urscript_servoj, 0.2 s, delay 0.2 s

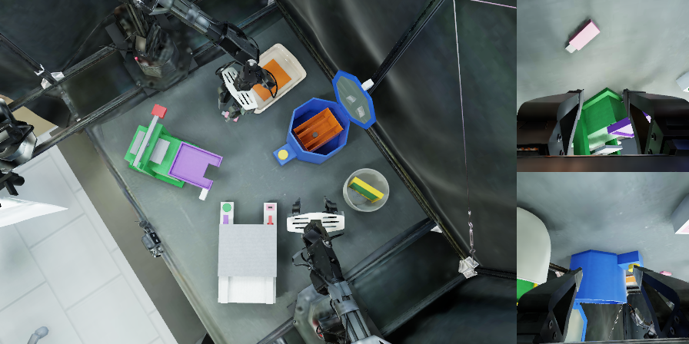R joints -15 -17 55 -36 22 -134, 135 -170 100, 36 45 -82, -84 53 -8, 64. L joints 36 2 33 -31 67 -32, 71 186 96, -49 -15 -86, -7 -97 21, 42. Camera -63 -163 1283, 10 12 -99, 83 -56 1
servoj([-0.2681, -0.3021, 0.9626, -0.6305, 0.3845, -2.3411]) # right
rq_move(3) # right
servoj([0.6339, 0.0420, 0.5812, -0.5353, 1.1755, -0.5634]) # left
rq_move(91) # left

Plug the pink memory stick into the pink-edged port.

servoj([-0.2658, -0.3055, 0.9678, -0.6212, 0.3826, -2.3509]) # right
rq_move(0) # right
servoj([0.5564, 0.1205, 0.4914, -0.3556, 1.2435, -0.4231]) # left
rq_move(87) # left
